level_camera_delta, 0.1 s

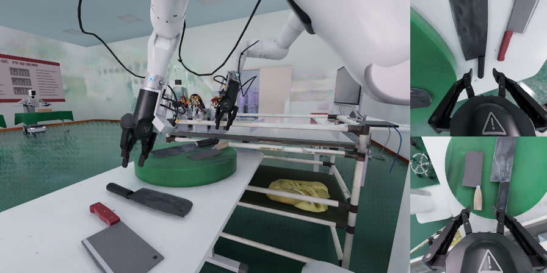R 82 139 935, -26 92 -29, -70 3 71, 62. L -237 201 590, -27 95 -17, -48 -28 -83, 58. Camera 306, 0 19 98, 100 2 0

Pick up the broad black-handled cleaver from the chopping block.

R501505502502501499499 L497507499498502501499
